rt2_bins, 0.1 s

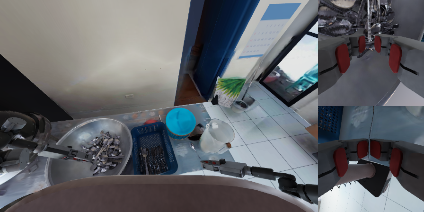R 258 -312 35, 28 65 -70, 30 -75 -59, 6. L 272 485 103, 0 -60 -80, -4 -80 60, 27. Base. Head 0 50. Camera 78 0 922, 64 0 -77, 0 -100 0

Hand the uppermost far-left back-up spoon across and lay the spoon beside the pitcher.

0 128 128 127 128 128 128 240 128 127 128 127 129 129 167 128 128 128 128 128
